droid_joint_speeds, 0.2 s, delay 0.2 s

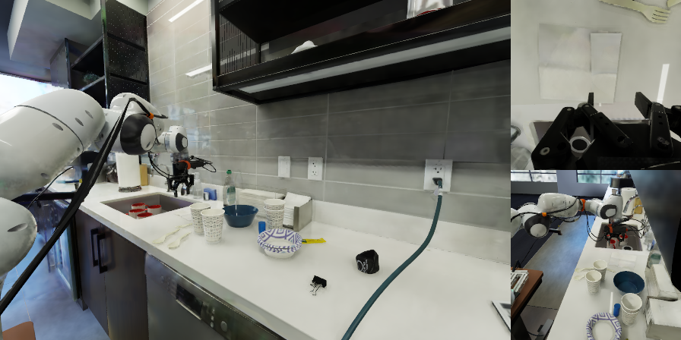R joints 35 49 12 -56 -11 106 -47, 587 518 116, 5 2 -100, -100 -7 -5, 62. Camera 112 -436 347, 73 67 -10, 68 -74 0

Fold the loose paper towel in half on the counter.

[0.01, 0.20, -0.03, 0.09, 0.00, 0.10, 0.01, 0.54]
